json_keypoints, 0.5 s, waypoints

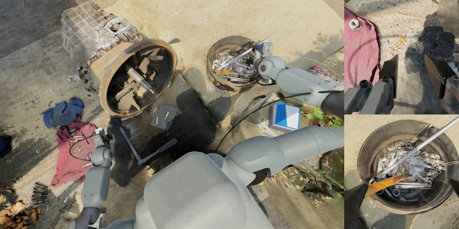R 375 -647 405, 48 -33 -81, -56 -83 1, 100. L 536 205 104, 61 -13 -78, -19 -98 1, 34. Camera 88 10 1462, 23 -15 -96, -54 -84 0
{"right": {"points": [316.7, -607.3, 502.3, 408.3, -597.2, 404.7, 340.9, -697.0, 405.4]}, "left": {"points": [462.6, 219.7, 198.2, 530.7, 178.3, 104.6, 541.0, 230.8, 104.1]}}

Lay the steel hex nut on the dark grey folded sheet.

{"right": {"points": [316.6, -607.3, 502.2, 408.3, -596.8, 404.5, 340.5, -697.3, 405.3]}, "left": {"points": [571.0, 289.6, 194.5, 646.0, 264.5, 100.0, 643.7, 320.4, 99.9]}}
